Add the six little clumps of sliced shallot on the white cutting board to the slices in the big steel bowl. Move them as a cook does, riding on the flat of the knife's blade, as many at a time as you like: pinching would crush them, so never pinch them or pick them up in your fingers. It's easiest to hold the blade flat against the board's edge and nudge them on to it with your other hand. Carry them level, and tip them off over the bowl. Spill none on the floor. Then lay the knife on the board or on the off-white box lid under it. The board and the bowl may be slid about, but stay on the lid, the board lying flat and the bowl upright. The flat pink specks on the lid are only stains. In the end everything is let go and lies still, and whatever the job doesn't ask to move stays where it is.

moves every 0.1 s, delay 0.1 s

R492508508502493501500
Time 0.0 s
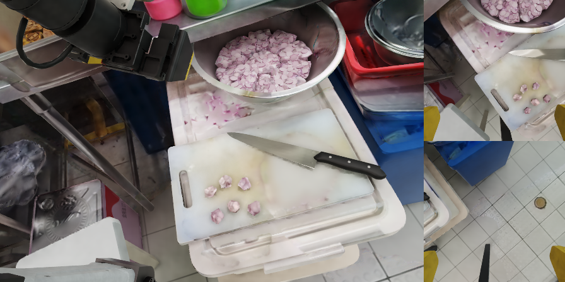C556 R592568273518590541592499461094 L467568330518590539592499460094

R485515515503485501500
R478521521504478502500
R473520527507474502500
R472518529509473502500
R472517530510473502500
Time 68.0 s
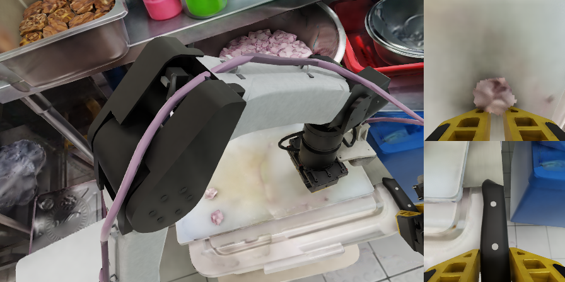C556 R564639296479570569596499529023 L527636313500600496531497405010

L532500506504498496500
L531500505504498496500
L532500505504498495500
L531501505504499495500
L530501506504500495500
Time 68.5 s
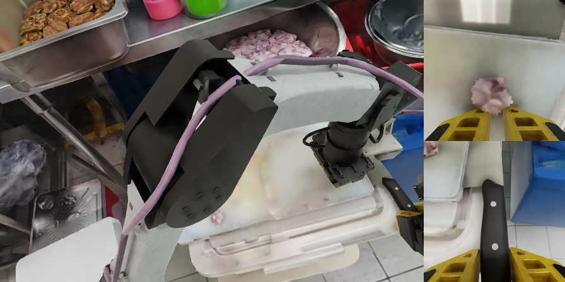C556 R564639296479570569596499530023 L538637314504600499532498405010

L529502506504501495500
L528503507504502495500
L528503506504503496500
L528504506504504496500
L527504506504504496500
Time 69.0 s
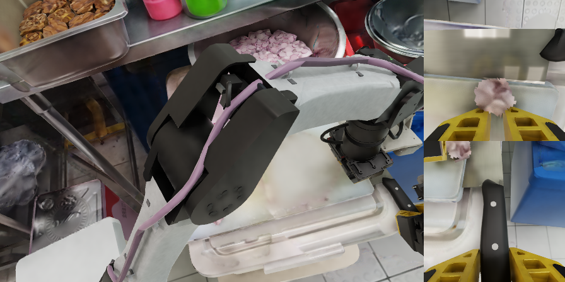C556 R564639296479570569596499530023 L546637316508600501530499405010

L525505505504504496500
L519505504504503497500
L514505502503502497500
L508495503504502497500
L505485504504501496500
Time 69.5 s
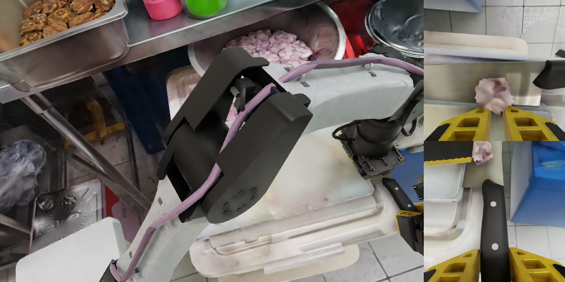C556 R564639296479570569596499530023 L550637317510600502528499404010

L497470502505501494500
L489455500507501492500
L492457499507502492500
L500464504506501492500
L505481506505501494500
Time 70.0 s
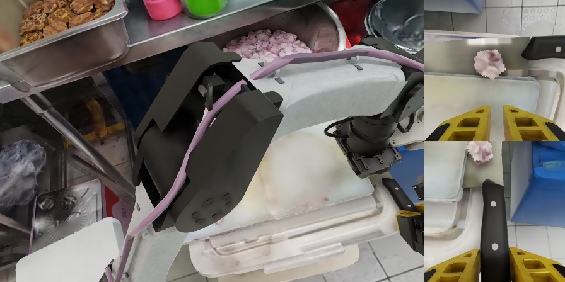C556 R564639296479570569596499530023 L547627316514599505526501403010

L503493505503500497500
L503495505503500497500
L503495505503500497500
L502495505503500498500
L502494504503500498500
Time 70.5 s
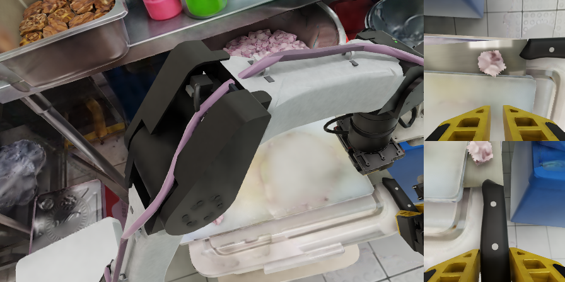C556 R564639296479570569596499530023 L547627316515599505526501403010

L502494504503500498500
L501494503
L501495502
L500497501
hold
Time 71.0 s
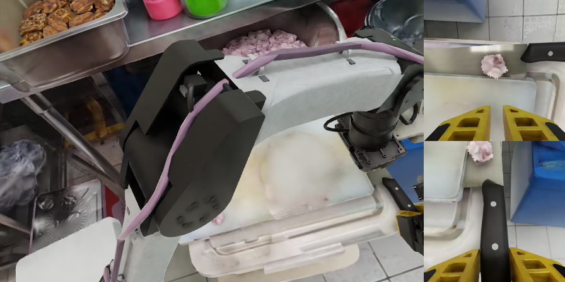C556 R564639296479570569596499530023 L547625317517598507526502403010

hold
hold
hold
L486501495498498502500
L471500490497497503500
L460499486497496504500
